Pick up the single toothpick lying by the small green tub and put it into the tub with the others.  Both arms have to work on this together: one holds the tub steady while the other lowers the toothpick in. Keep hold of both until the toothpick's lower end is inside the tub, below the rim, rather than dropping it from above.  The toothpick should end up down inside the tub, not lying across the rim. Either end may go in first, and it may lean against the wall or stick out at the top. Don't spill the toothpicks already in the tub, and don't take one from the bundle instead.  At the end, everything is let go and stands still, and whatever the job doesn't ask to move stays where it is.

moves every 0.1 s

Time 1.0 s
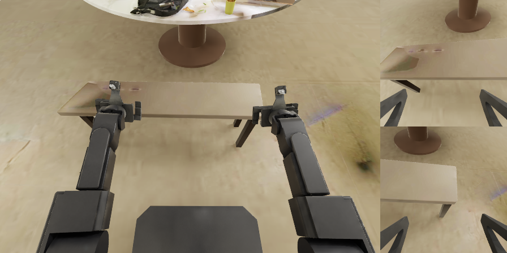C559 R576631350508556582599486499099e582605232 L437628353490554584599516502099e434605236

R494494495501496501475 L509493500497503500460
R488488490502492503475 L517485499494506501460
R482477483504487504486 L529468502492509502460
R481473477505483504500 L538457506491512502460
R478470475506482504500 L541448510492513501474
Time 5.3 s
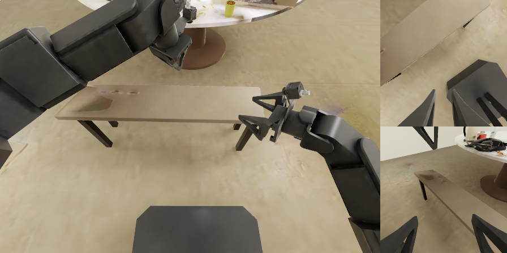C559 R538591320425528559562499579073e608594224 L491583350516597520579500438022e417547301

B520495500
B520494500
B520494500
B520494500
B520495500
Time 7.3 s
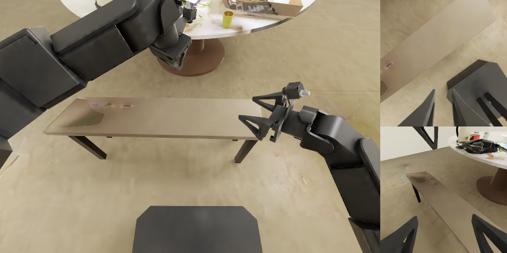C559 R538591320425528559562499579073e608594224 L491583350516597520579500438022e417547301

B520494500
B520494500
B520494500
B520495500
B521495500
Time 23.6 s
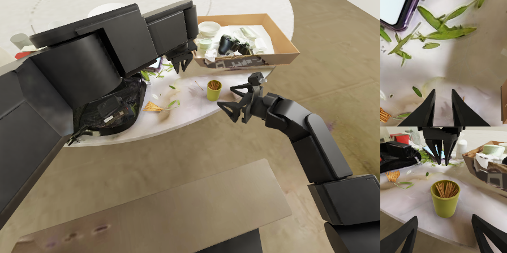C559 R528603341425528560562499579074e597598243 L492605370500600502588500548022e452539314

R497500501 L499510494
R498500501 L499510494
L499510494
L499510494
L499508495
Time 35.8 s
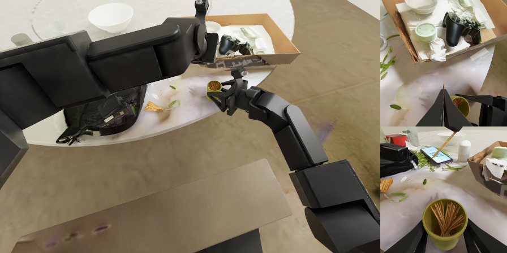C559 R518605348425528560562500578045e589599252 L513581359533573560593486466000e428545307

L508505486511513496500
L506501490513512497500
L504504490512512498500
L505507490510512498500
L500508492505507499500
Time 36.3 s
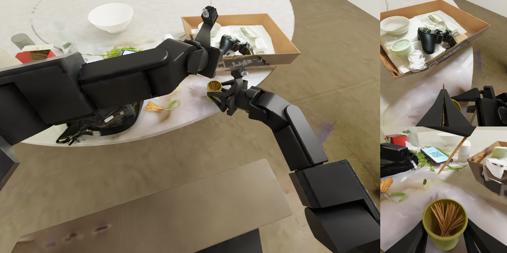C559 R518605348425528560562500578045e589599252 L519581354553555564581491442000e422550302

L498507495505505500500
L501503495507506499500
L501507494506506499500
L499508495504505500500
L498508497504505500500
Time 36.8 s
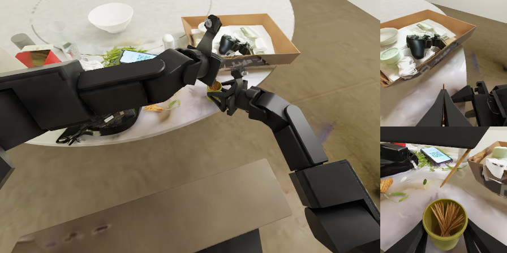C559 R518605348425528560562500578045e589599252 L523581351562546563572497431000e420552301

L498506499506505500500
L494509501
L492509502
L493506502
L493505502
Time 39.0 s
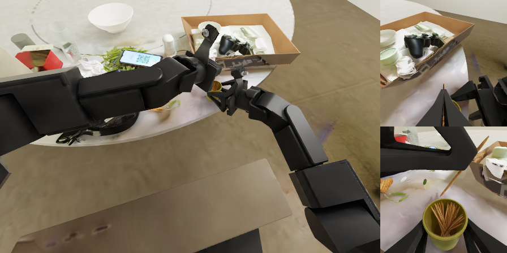C559 R518605348425528560562500578045e589599252 L521586351564544563571500429000e419553299

L502518497
L505515496
L506509497
L505508497
L507505497
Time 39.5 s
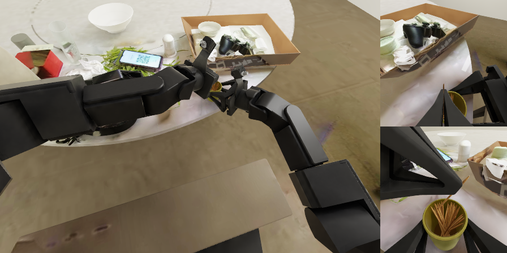C559 R518605348425528560562500578045e589599252 L520592351562545564572500430000e419556298

L507507496
L508507495
L509506496499501500500
L510506496
L510503496
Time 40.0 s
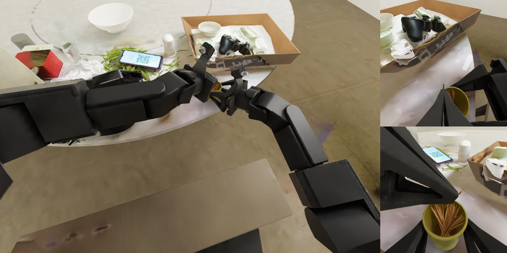C559 R518605348425528560562500578045e589599252 L520596351561546564572500431000e419557297

L510501496
L509499496
L509499496
L510499496
L509499496
L510499496
L510499496
L510498496
L510498496
L510498496
L510498496
L510498496
L508499497
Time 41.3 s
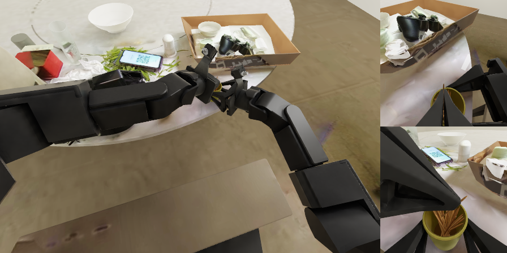C559 R518605348425528560562500578045e589599252 L522596350562546563571500430000e420558298

L504499498
hold
hold
L501500500500500500520
L501500500500500500520
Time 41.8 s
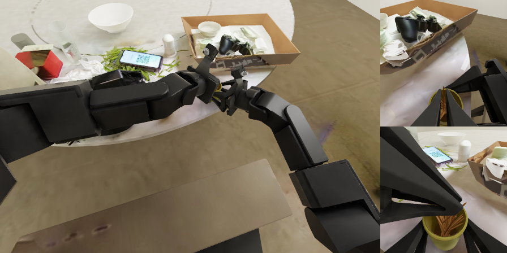C559 R518605348425528560562500578045e589599252 L522596350563546563571499430012e421558298

L501500499500500500514
hold
hold
hold
hold
R500500500500500500530 L496496494
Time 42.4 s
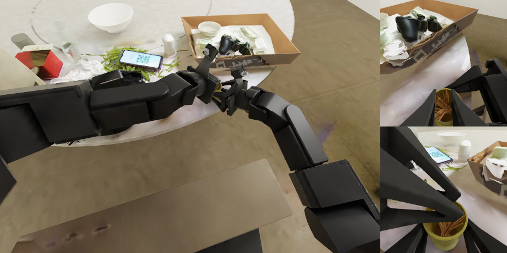C559 R518605348425528560562500578049e589599252 L522596350562546564572500430020e420558298

R500500500500500500530 L491492489
R500500500500500500520 L482485483500501499521
L471482483500500500521
R509498493 L463480487501499501512
R517496487 L466477488
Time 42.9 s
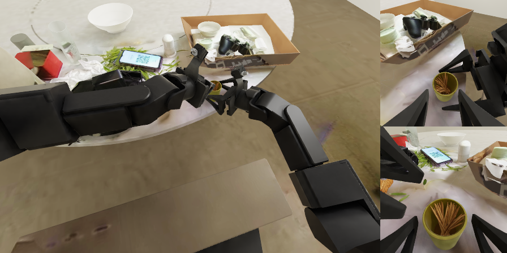C559 R519604348424527560562501579073e590599251 L513591342563547562571499429040e412555294

R524491481 L475478494
R529492480 L483483499
R524490483 L489486501e489496493
R518490486 L490487502e490497494
R514492488 L489489503
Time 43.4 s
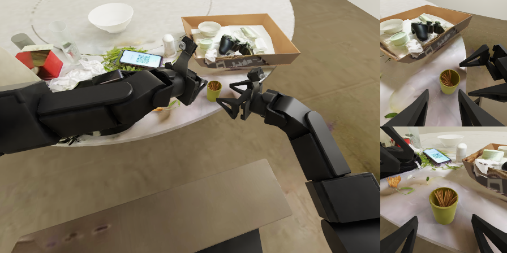C559 R527600341424527560562501578073e596598244 L509585341563545563571500429040e406553291

R513495489 L490496501
R511495490 L492497501
R510495491 L494497501
R510495492 L494497501
R510495492 L493497501
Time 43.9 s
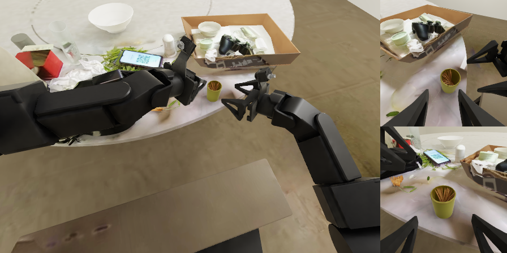C559 R530598339425527560562501578073e598598242 L508585340563545563570500429040e405553290

R510495491 L494497501
R508496492 L493497502
R506498494 L493497502
R504499496 L493497502
R504500496 L493497502
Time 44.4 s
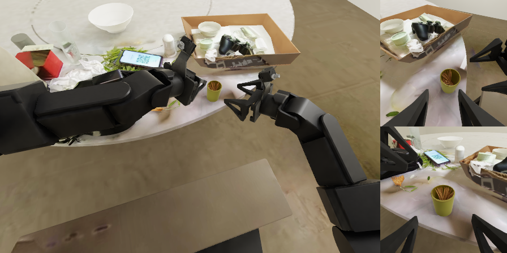C559 R532597338425527560562501578073e599597241 L508585340563545563570500429040e405553290

R504500496 L493497502
R504500496 L495498501
R504500496 L498499500
R504500496
R503500496
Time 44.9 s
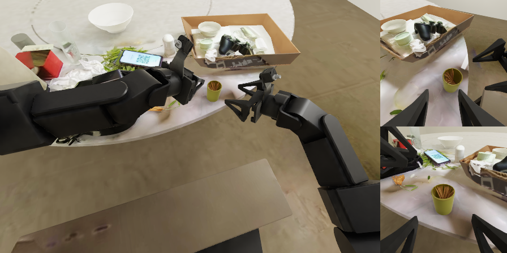C559 R532597337425527560562500578073e600597240 L507585341563545563571500430040e404552290

R502499498
hold
hold
hold
hold
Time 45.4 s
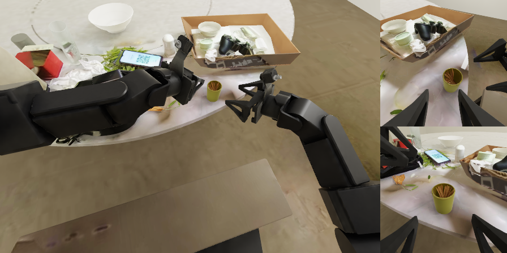C559 R533597337425527560562500578073e600597240 L507585341563545563571500430040e404552290

hold
hold
hold
hold
hold
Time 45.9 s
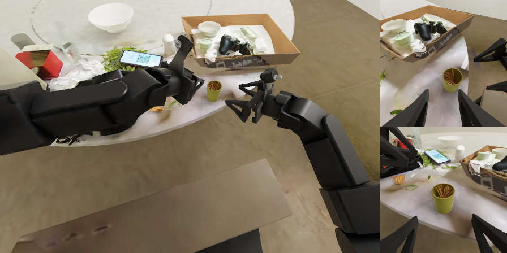C559 R533597337425527560562500578073e600597240 L507585341563545563571500430040e404552290

hold
hold
hold
hold
hold
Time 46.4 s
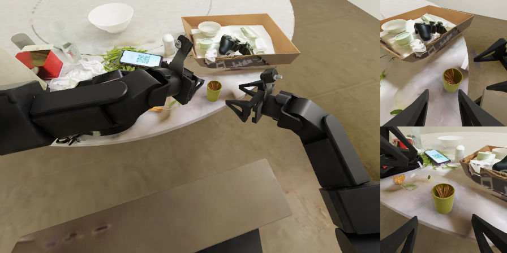C559 R533597337425527560562500578073e600597240 L507585341563545563571500430040e404552290

done
